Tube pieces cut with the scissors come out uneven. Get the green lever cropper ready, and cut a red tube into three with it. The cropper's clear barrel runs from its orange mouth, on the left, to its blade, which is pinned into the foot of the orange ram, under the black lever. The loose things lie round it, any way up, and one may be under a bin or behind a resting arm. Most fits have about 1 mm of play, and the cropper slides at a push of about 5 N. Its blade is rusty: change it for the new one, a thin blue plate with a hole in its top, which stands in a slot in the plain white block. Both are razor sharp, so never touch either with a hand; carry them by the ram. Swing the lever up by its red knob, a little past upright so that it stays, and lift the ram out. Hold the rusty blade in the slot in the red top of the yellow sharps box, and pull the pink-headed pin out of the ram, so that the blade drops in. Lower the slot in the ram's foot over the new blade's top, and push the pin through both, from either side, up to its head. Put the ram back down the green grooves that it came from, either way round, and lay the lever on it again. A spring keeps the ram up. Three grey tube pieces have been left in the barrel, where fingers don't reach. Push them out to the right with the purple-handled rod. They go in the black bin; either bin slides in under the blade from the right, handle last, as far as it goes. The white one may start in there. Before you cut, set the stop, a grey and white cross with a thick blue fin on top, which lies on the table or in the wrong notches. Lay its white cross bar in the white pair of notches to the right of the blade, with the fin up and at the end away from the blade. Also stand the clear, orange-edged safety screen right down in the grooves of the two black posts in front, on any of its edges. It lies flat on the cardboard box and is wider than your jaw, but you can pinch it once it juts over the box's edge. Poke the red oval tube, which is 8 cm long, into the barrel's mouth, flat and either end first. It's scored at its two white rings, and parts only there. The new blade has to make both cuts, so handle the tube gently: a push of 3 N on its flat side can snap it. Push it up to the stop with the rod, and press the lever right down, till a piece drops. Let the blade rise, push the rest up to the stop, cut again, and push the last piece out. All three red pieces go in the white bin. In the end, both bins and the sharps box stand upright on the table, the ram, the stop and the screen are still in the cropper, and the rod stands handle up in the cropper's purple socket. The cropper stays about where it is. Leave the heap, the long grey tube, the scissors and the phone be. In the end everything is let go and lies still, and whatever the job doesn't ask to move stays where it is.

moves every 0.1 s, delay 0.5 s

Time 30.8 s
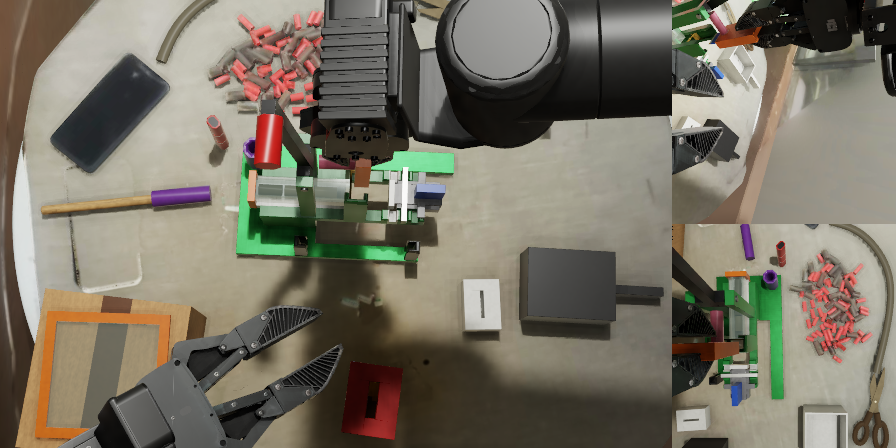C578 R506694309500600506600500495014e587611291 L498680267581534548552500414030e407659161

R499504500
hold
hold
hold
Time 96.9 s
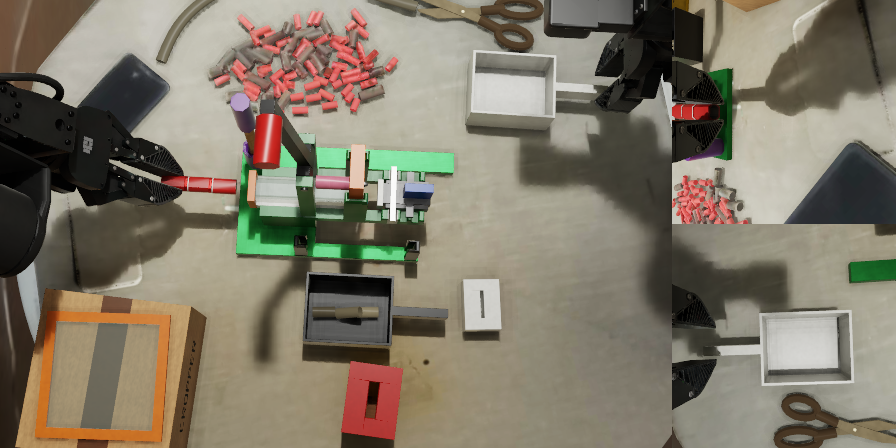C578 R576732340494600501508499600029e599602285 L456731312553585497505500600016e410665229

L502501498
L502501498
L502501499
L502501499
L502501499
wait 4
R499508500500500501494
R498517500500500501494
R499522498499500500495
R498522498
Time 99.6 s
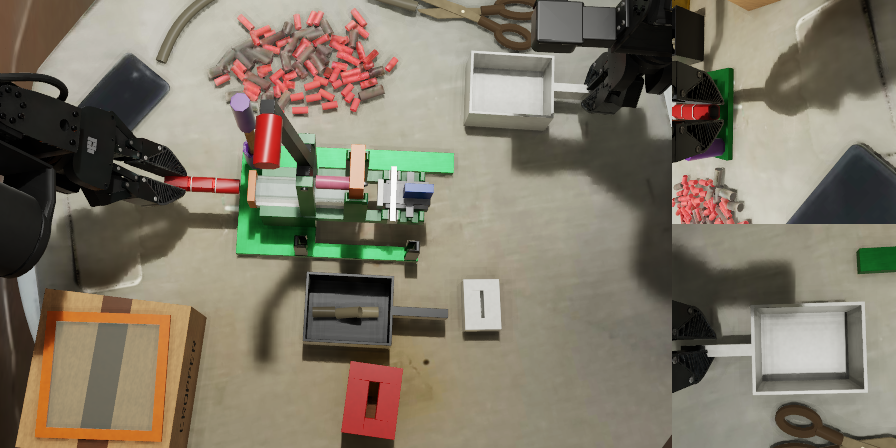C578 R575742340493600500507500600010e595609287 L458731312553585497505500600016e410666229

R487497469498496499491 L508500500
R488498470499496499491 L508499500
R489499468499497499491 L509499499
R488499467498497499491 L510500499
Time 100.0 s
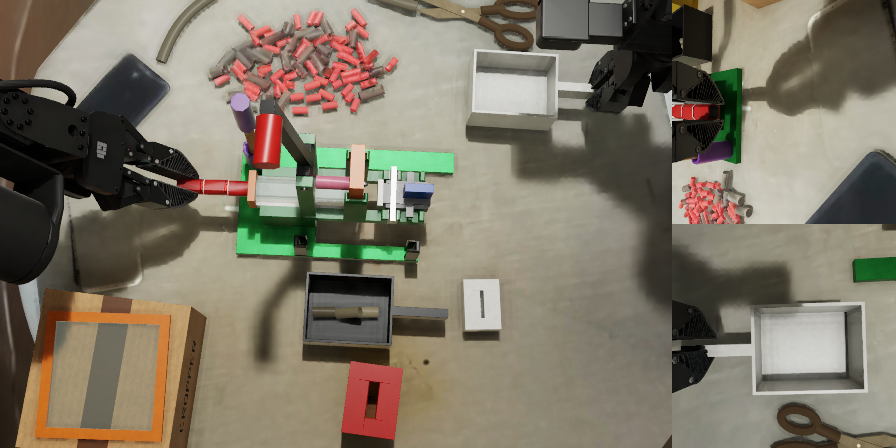C578 R575737339493600500507500600010e597606286 L461731311556583498504499600016e411667228

R491500468499500500491 L511500499
R493500470501502501491 L509500500
R495500472501502502491 L508500500
R496500478 L506499500
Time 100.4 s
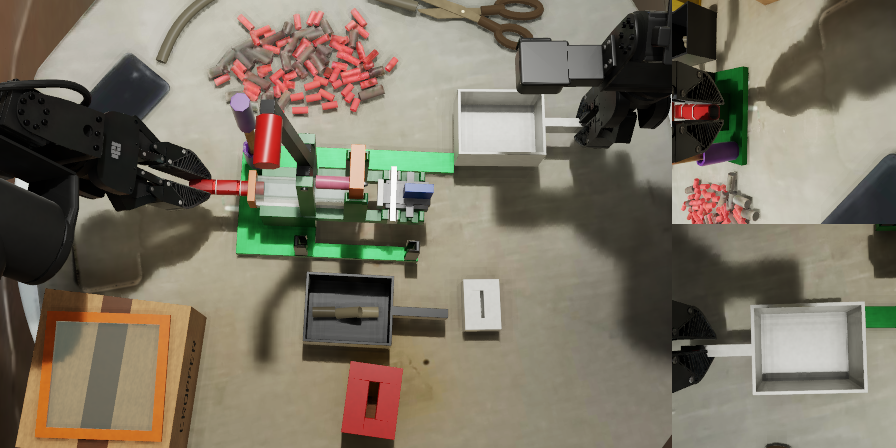C578 R570736327496600499502502600010e598601285 L464731311556583498504500600016e412667229

R498500487 L504499500
R497503491500502500491 L504499500
R496505493e505507498 L505499500
R495506491500501501491e505508498 L505500500
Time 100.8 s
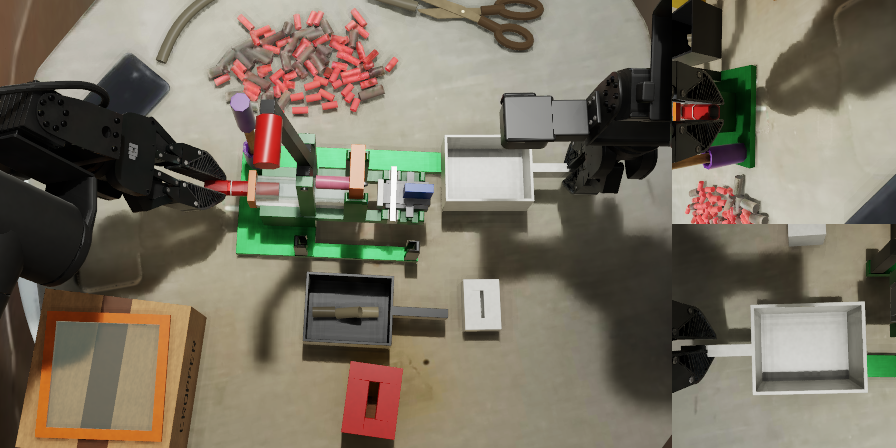C578 R566736313495600499501501600010e601599283 L468731311556583498504500600016e413668229

R496505493 L504500500
R497504493 L504499500
R497504494500501501491 L503499500
R496504494 L503500500
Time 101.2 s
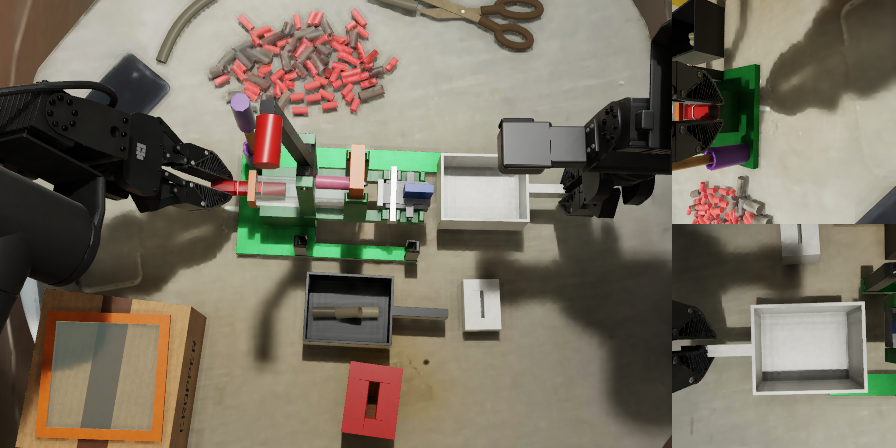C578 R565737309495600499503501600010e602600282 L470731311556583498504500600016e414669229

R496504494500502500491 L503500500
R497503495 L503499500
R498501497 L501499500
hold
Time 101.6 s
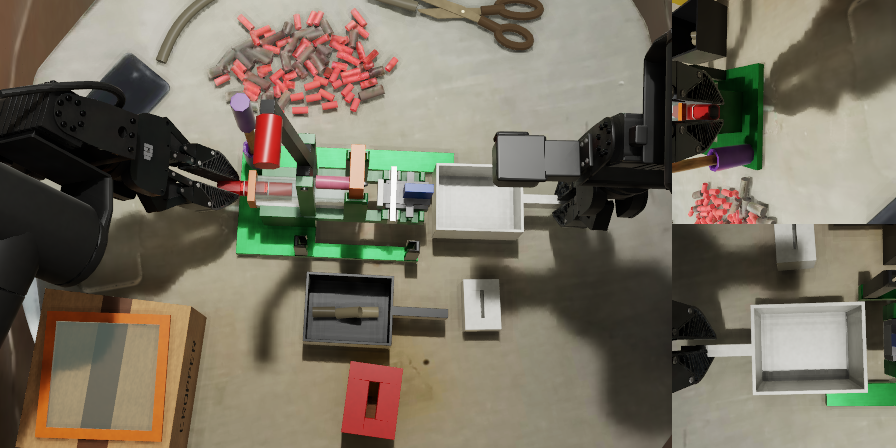C578 R564739307494600500504500600010e603602282 L471731310556583498504500600016e415669229

hold
hold
hold
hold
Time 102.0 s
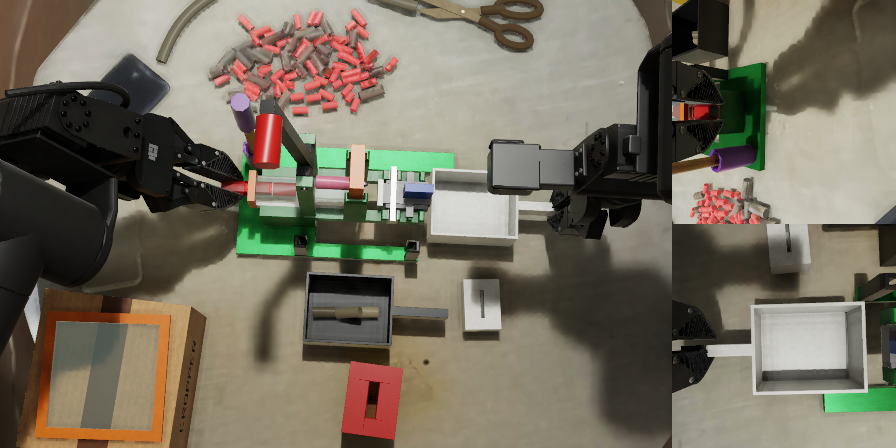C578 R562740305493600500506500600010e603603282 L472731310556583498504500600016e415669230

hold
L500500500500500500516
L500500500500500500516
L500500500500500500513
L500500500500500500505
L491488500
L483476500
L484481502
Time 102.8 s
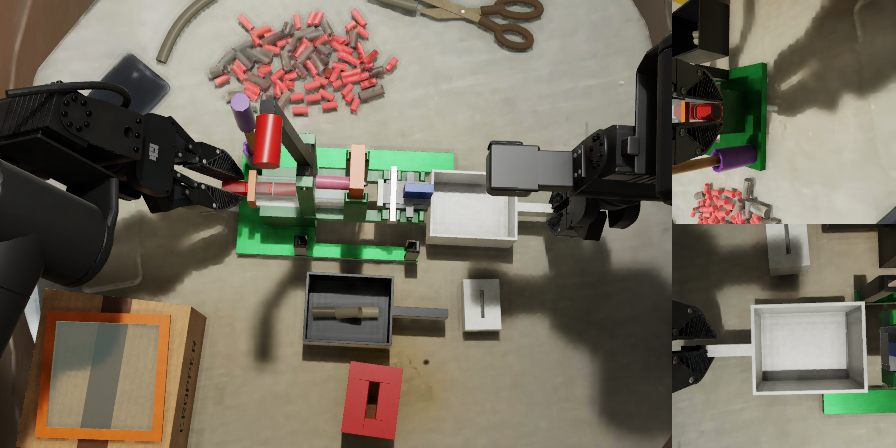C578 R562740305493600500506500600010e603603283 L473731310556583498504499600023e415669230

L485486492502500506500
L482486480503501511500
L485489481503502509500
L487492477503502510500
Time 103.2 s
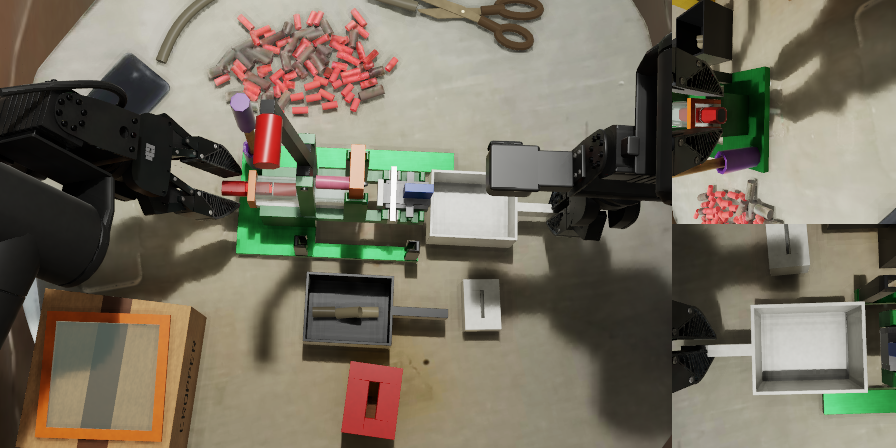C578 R562740305494600500506500600010e603603283 L471728310556583497505500600032e414668229

L483493471504502514500e474482486
L488494476503503511500e476480492
R492502502 L486493478503503511500
R483503503 L482491475505502514500
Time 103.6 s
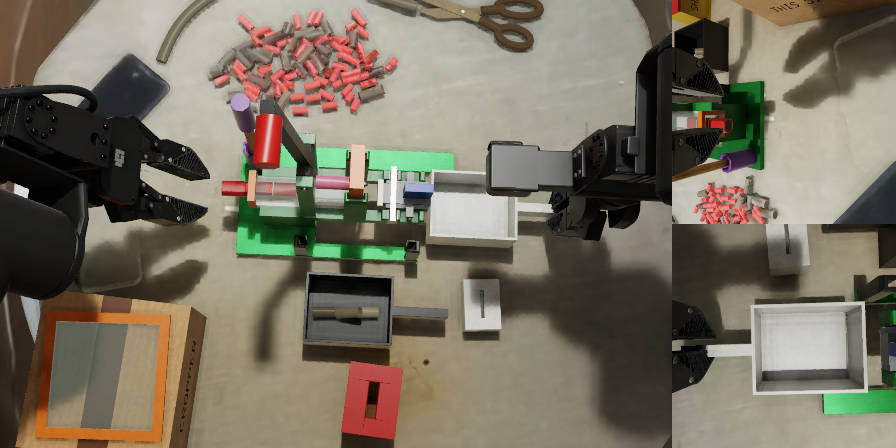C578 R562740305494600500506500600010e603603283 L464721306548588500505497600032e407665225

R484503503500499501491 L486493477503502511500
R481502502 L487496476503503509500e481477493
R474502501 L479496475505502512500e477472490
R473501502 L479494478505502512500
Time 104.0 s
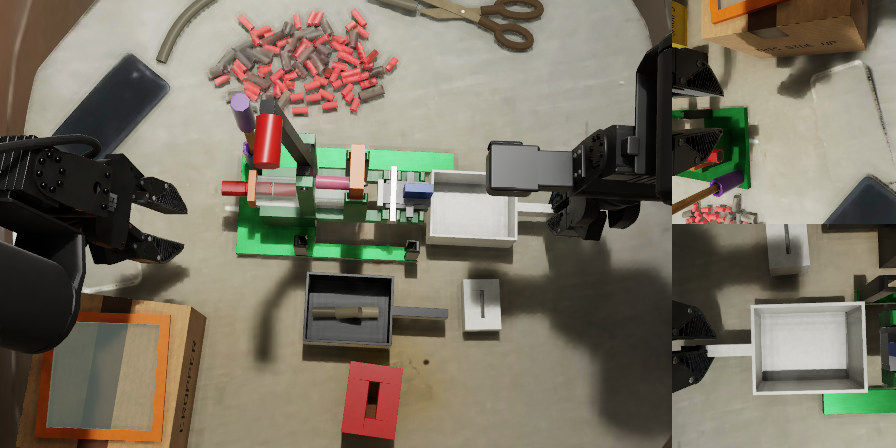C578 R562741305494600500506500600010e602603283 L458718296533594503509494599032e399660220

R475501502 L481496478505503510500
R474501502 L475496476506504510500
R474500502 L476498476505503510500e485477482
R475500502 L475499477505503509469e486476481
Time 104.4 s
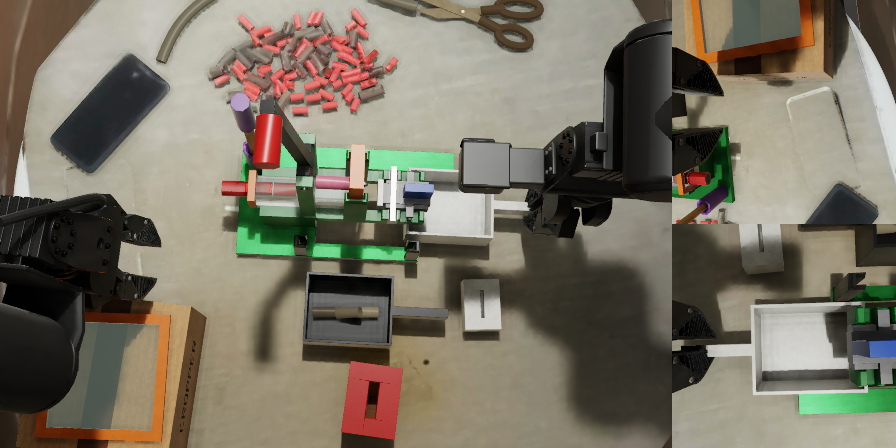C578 R554741306493600500506500600010e597604286 L451716287517598509512489599032e392653215

R475501502 L472499479506504509469
R473501502 L469500478506503509478
R483501502 L471502477506503509500
R493501501 L474502480505503508500
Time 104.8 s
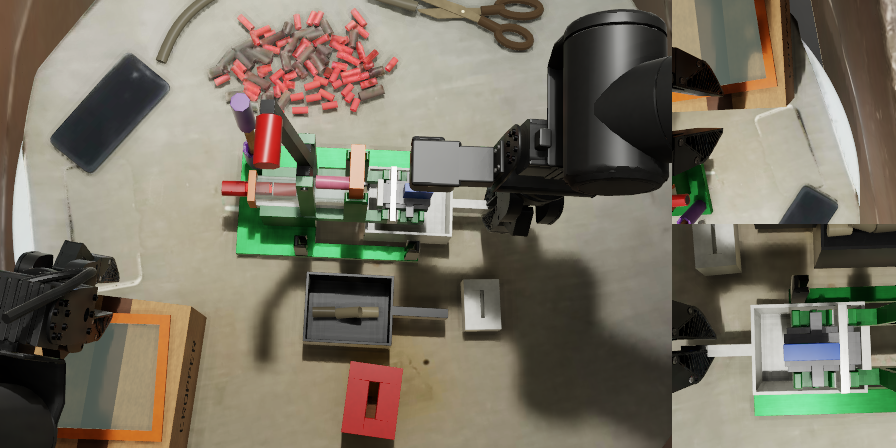C578 R543741306493600500505501600010e589606290 L442714278502599517519483597032e386645208

R499502501 L479503481503503506500
R498501500 L483502486503502505500
L487502488502501504500
R498501501 L493506492
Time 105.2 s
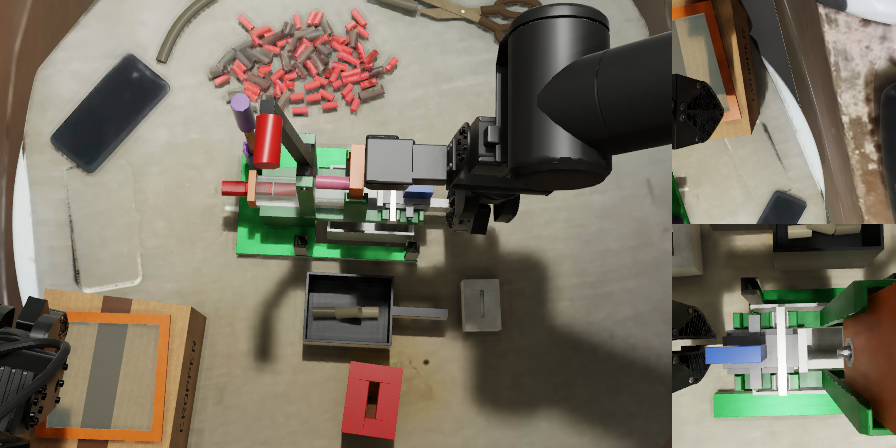C578 R533741307493600500505500600010e582607292 L430712271490596528526476593000e381635199

R498501501 L497509495501501501500
L498509497
R499501500 L499509496
L499507498
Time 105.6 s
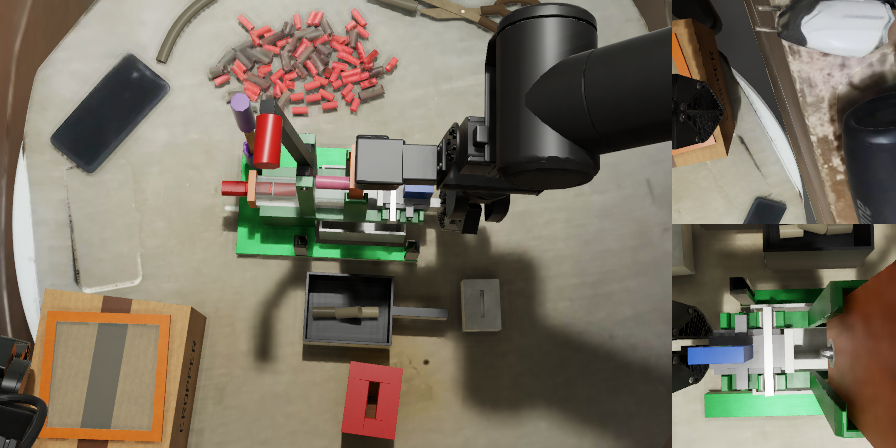C578 R532742307493600500505500600010e581608293 L422713265483592534531472591000e379627191

R499501501 L499507498500500501500
R499501501 L499507498
L500507497
L499503499
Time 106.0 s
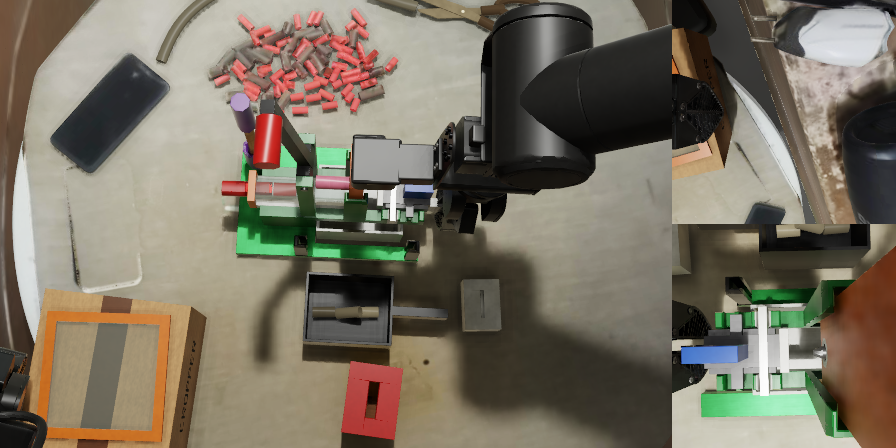C578 R531742307493600500505500600010e580608293 L421715263482592536533471590000e379627190

hold
hold
hold
hold
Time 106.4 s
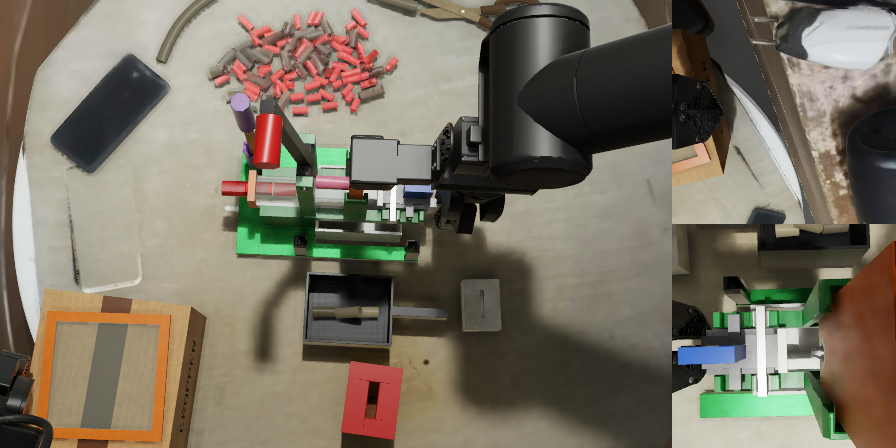C578 R531742307493600500505500600010e580608293 L421718263482592536533472590000e379628190

R499500500500500500521
R499499500500500500521
R500500500501500500517
R501500500500500500507
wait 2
R502500501
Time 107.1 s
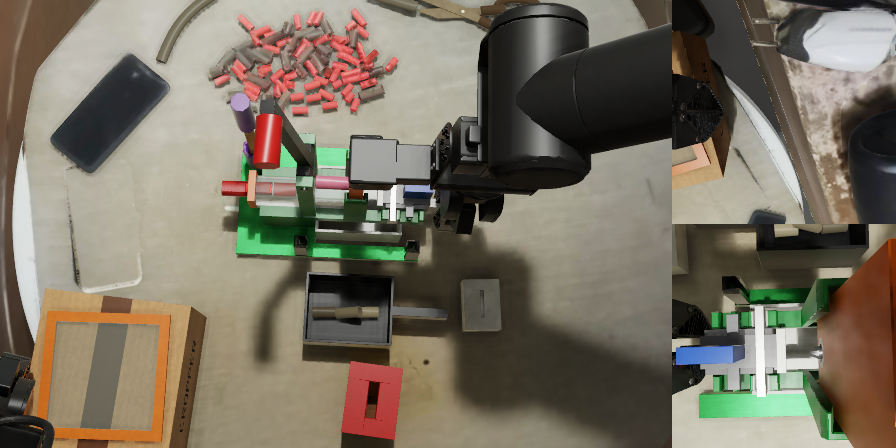C578 R530742307493600500505500600017e580609293 L421718263481592536533472590000e379628190

R502500501
R502500501
hold
R508479500500501500500
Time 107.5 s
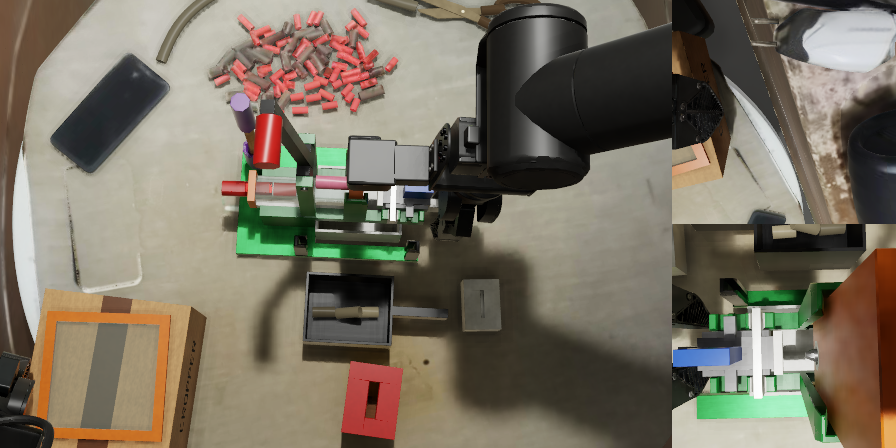C578 R530742307493600500505501600029e580608293 L421718263481592536533472590000e379628190

R514457499499502501500
R508452501496507505500
R501458501492511508500
R497465500491513509500
R495468500492513509500
R492471496491513509500
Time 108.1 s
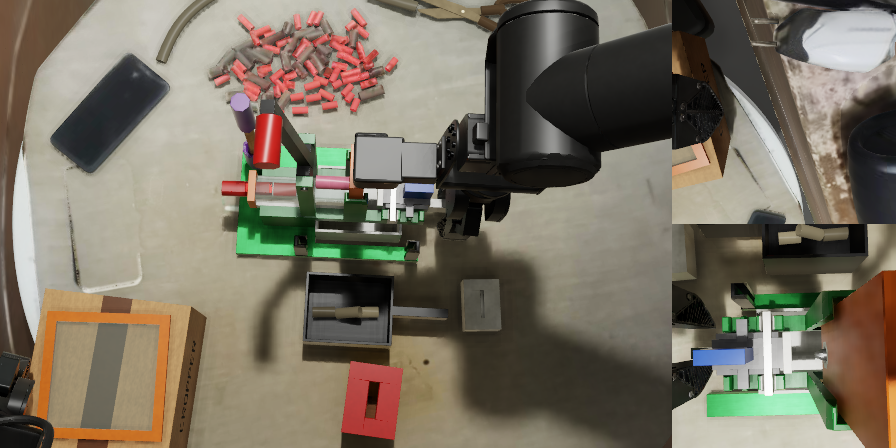C578 R532737306492600499506501600030e583605292 L421718263481592536533472590000e379628190

R489474494491513509500
R484479490491512509500
R480483486491512509500
R475487481491512509500
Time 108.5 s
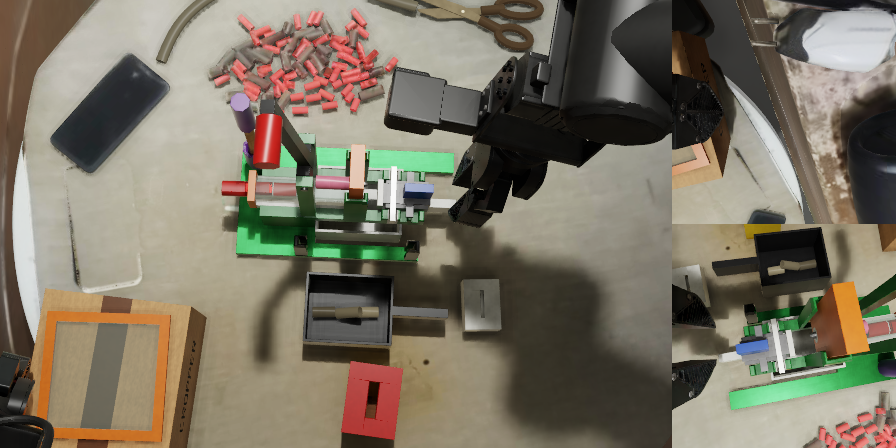C578 R533721306481598489520515597030e594596286 L421718263481592536533472590000e379628190

R472491478491512509500
R482496484493507506500
R482498484494506505500
R475497479493509507500
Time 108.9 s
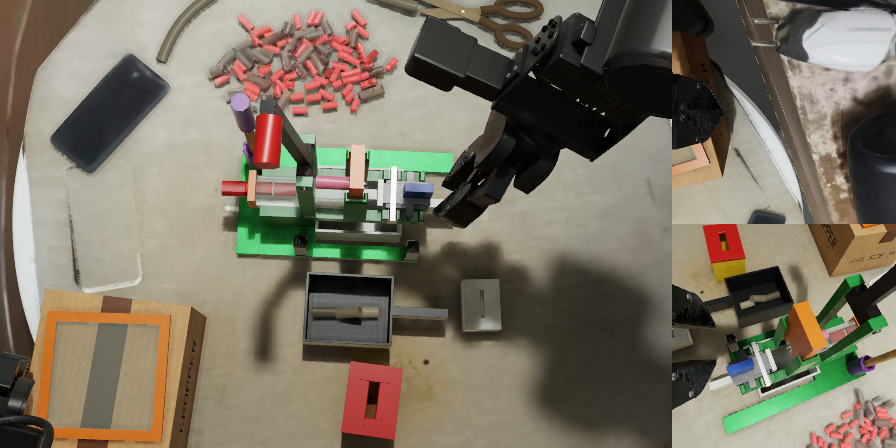C578 R527711302465592481535531588030e601595282 L421718263481592536533472590000e379628190

R477498478493507506500
R478500478493507506500
R473500477494508507500
R474501474493508506500
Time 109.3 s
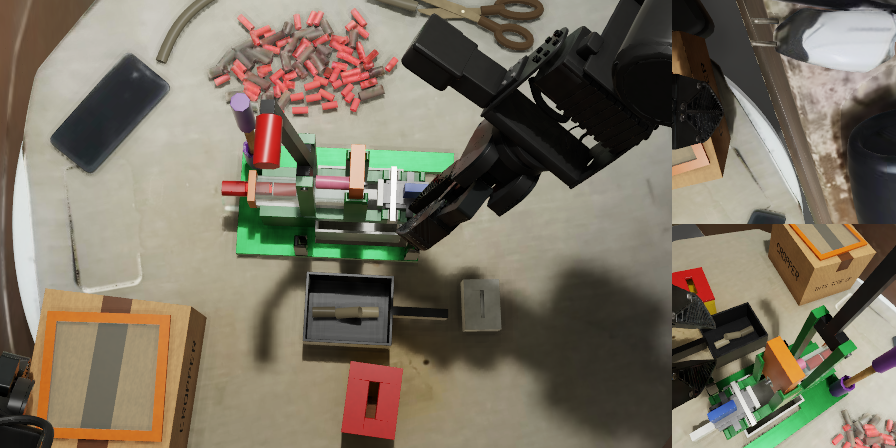C578 R518707295453585477543545579030e604598281 L421718263481592536533472590000e379628190

R474502474492508506500
R473502474493508507500
R475503473493507506500
R475503472492508507500
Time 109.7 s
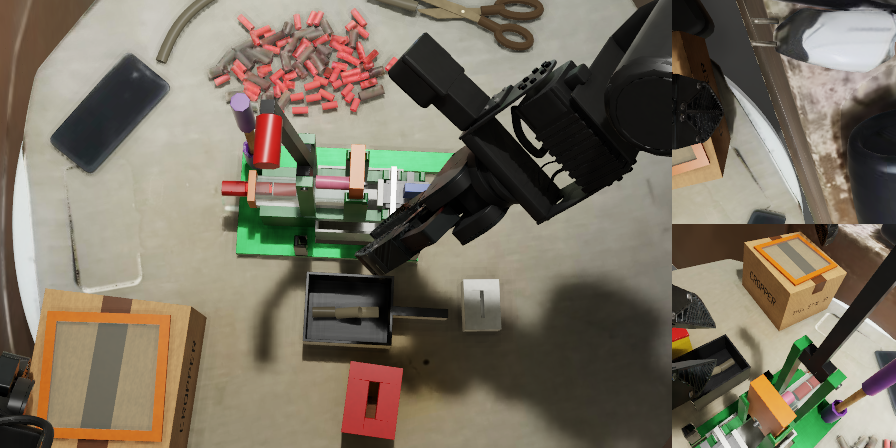C578 R507706288442578477547555569030e605602281 L421718263481592536533472590000e379628190

R474504472492509508500
R481504474493507506500
R482505474493508507500
R477505472492511510500
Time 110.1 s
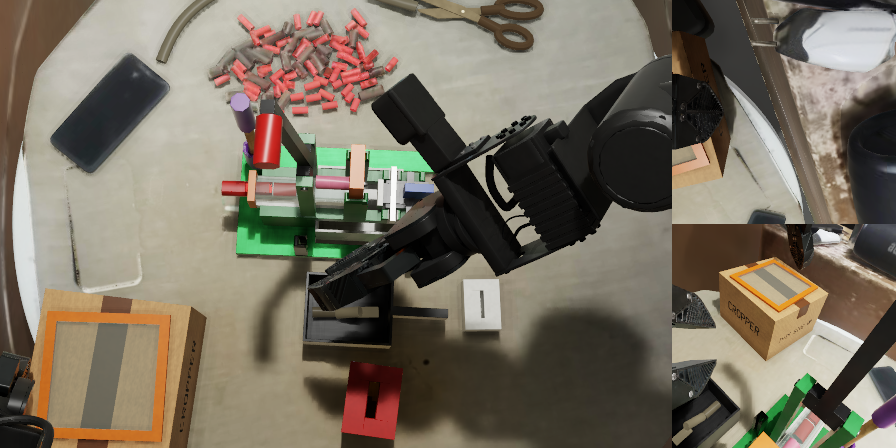C578 R496706279432570478549566557030e605608281 L421718263481592536533472590000e379628190

R480508467490512511500
R482509467491511511500
R487510470491512511500
R491511471491512511500
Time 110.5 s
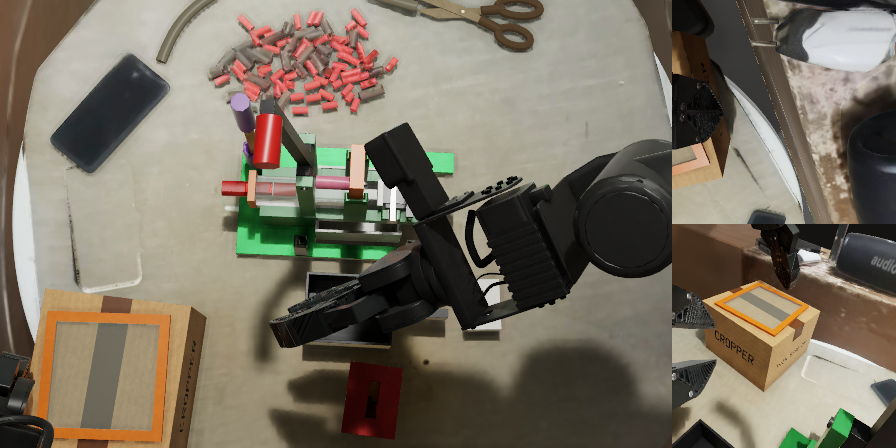C578 R487707271422560482548575545030e605617281 L421718263481592536533472590000e379628190

R495513473492512511500
R497513475492512511500
R501515477492512511500
R502514478493513511500
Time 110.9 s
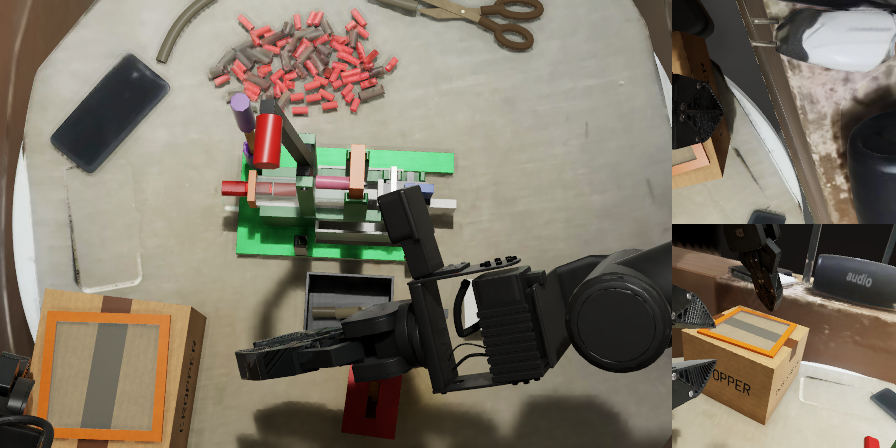C578 R478709261410543494540588527030e605632278 L421718263481592536533472590000e379628190

R502514480493513511500
R500514479493512511500
R500511486495507506500
R494507491497503503500
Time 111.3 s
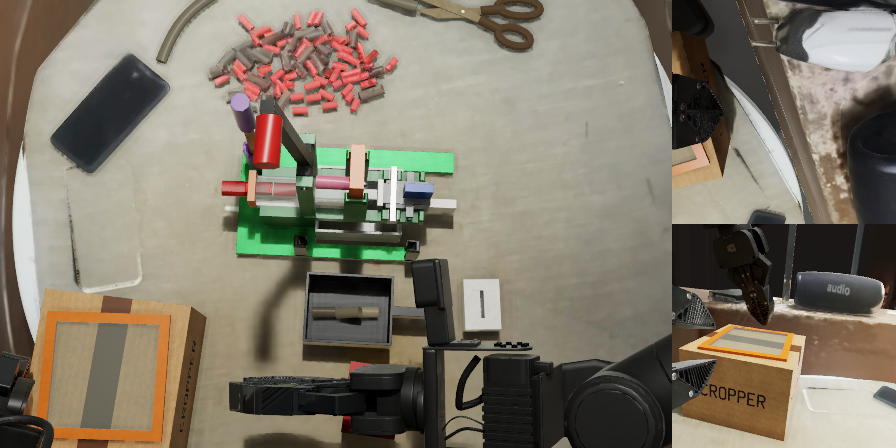C578 R476713255404528506529595514030e604646271 L421718263481592536533472590000e379628190

R489503499499503502500
R488502498498503502500
R490502498498502502500
R492502499499502502500
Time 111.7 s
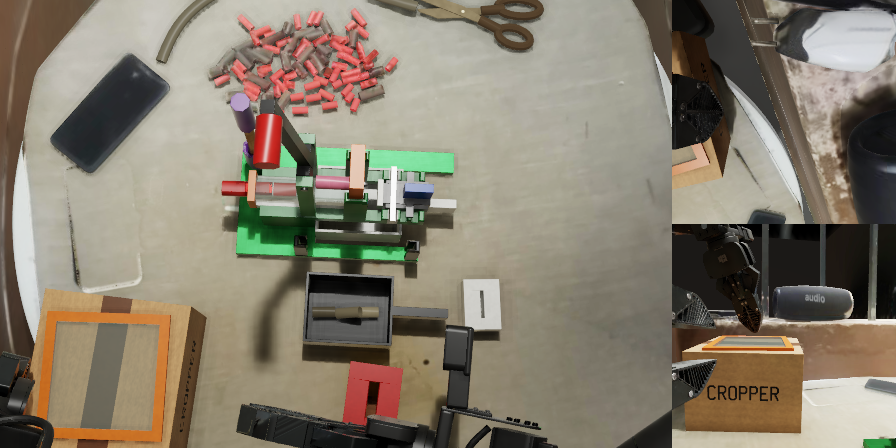C578 R477718248403514522514599501030e601661261 L421718263481592536533472590000e379628190

R492502499499502502500
R492502498
R492501499499501502500
R494501500
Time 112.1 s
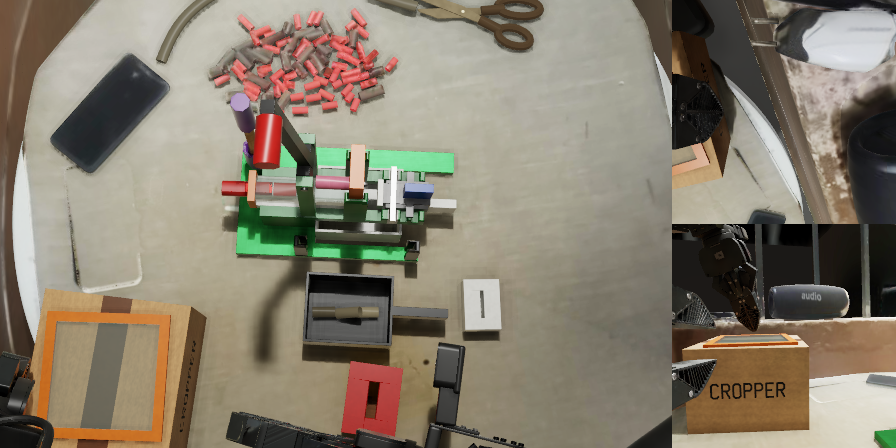C578 R474719248404512525512599500030e598665258 L421718263481592536533472590000e379628190

R497501498
R498500498
R499500499
R499499499
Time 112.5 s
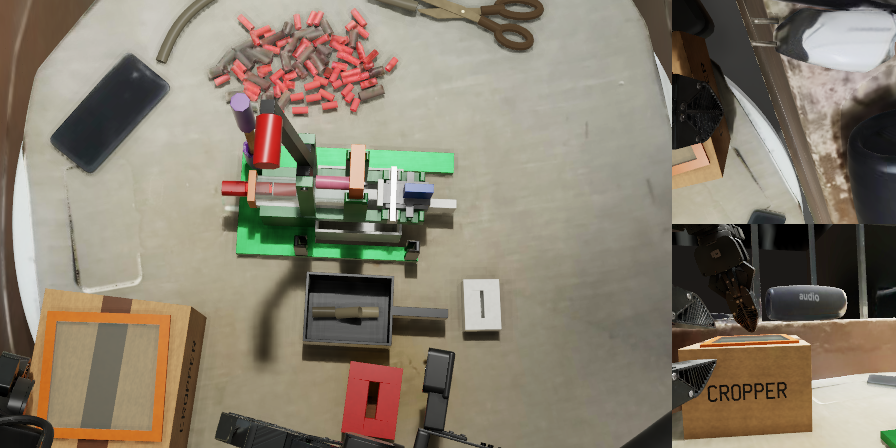C578 R471720248404509527509600499030e595667257 L421718263481592536533472590000e379628190

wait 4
R490500502 L503501500
R481501504 L505502500
R477500505 L507503499
R478501505 L507503497
R484500504 L511503497
R490500503 L515502497
